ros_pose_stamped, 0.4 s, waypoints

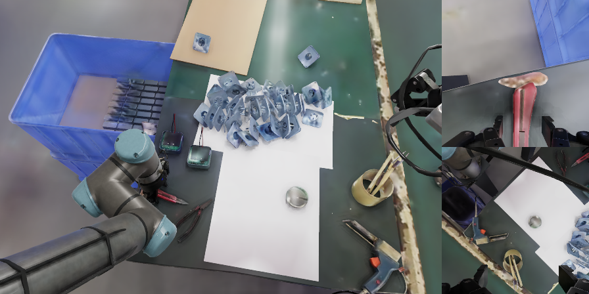R 387 -312 477, 4 -2 -100, 72 70 1, 87. L 387 183 21, 0 0 -100, 98 -22 0, 52. Camera 126 -41 902, 44 7 -89, 15 -99 0
right_pose: {position: {x: 0.3870, y: -0.3124, z: 0.4775}, orientation: {x: 0.388, y: 0.921, z: -0.004, w: 0.022}}
right_gripper: {position: 0.0871}
left_pose: {position: {x: 0.3865, y: 0.1831, z: 0.0207}, orientation: {x: -0.780, y: -0.625, z: 0.000, w: 0.002}}
left_gripper: {position: 0.0518}

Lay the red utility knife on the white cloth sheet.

right_pose: {position: {x: 0.3871, y: -0.3124, z: 0.4774}, orientation: {x: 0.388, y: 0.921, z: -0.004, w: 0.021}}
right_gripper: {position: 0.0876}
left_pose: {position: {x: 0.3872, y: 0.1858, z: 0.0164}, orientation: {x: -0.780, y: -0.626, z: 0.000, w: 0.002}}
left_gripper: {position: 0.0516}
